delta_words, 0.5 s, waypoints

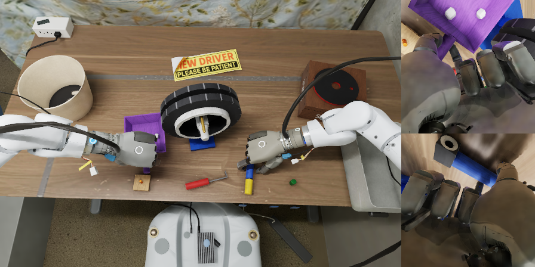R 161 810 239, -9 99 -7, 98 8 -20, 37, tips -38 -149 235, -35 -196 235, -9 -152 134, 12 -153 130, 32 -156 123. L -166 733 245, -5 93 37, 99 0 14, 15, tips -50 156 225, -51 182 227, -23 155 128, -2 156 126, 18 165 120. Camera 823, 0 91 41, 100 0 0

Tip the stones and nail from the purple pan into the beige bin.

R left 4 up 40 near 3 tipaway 4 cw 4 tipright 1 open 4i500501500 L left 28 up 62 away 26 tipnear 2 ccw 9 close 15i500500500
